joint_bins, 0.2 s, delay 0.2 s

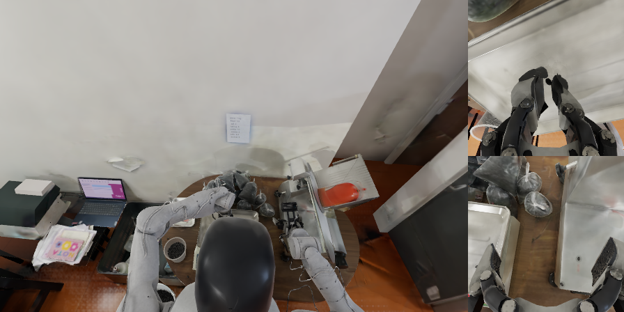R joints -68 -40 80 -135 -50 31 75, 456 -248 278, 80 11 -58, 15 -99 2, 120. L joints -9 -72 10 -75 -12 35 -70, 484 57 160, 10 -4 -99, -34 -94 1, 6. Camera -42 -8 1214, 69 4 -72, 8 -100 2

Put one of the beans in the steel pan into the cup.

128 128 128 128 128 128 128 255 120 147 135 106 120 127 132 0
